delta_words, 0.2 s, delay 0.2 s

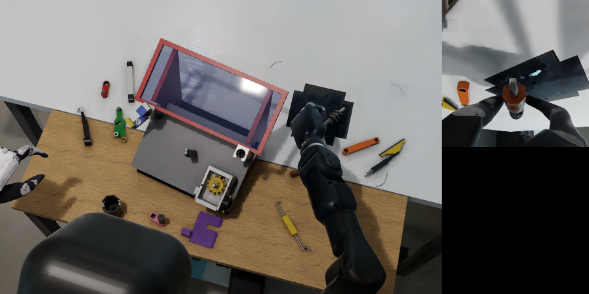R 222 1281 625, 50 76 41, -63 0 78, 22, tips 2 90 168, 1 135 181, -12 97 120, -32 101 120, -51 103 119. L -345 1100 458, 65 68 35, 18 -58 80, 34, tips -13 107 156, -14 163 161, 5 116 106, 20 117 104, 41 119 105. Camera 1315, 0 91 41, 100 0 0

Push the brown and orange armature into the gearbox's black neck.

R left 1 up 7 near 7 tipleft 3 close 22 L right 0 open 6t500500500i500500500
